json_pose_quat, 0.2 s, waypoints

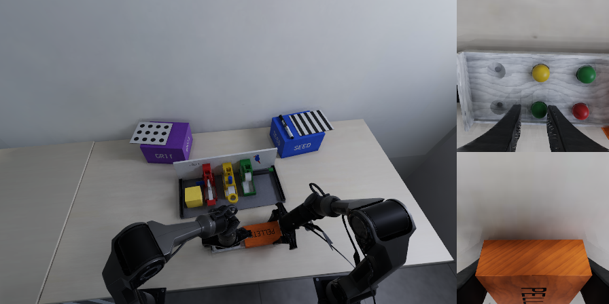R 208 -141 16, -5 50 -86, -100 -10 0, 72. L 172 33 33, -1 1 -100, 11 -99 -1, 24. Camera -77 17 874, 62 -1 -79, -6 -100 -3
{"right": {"position": [0.208, -0.141, 0.016], "rotation": [0.178, -0.715, 0.648, 0.193], "gripper": 0.072}, "left": {"position": [0.172, 0.033, 0.033], "rotation": [0.004, -0.999, -0.053, 0.003], "gripper": 0.024}}

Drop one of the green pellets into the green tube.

{"right": {"position": [0.211, -0.141, 0.016], "rotation": [0.177, -0.701, 0.664, 0.190], "gripper": 0.043}, "left": {"position": [0.173, 0.030, 0.026], "rotation": [-0.004, -0.999, -0.053, -0.002]}}
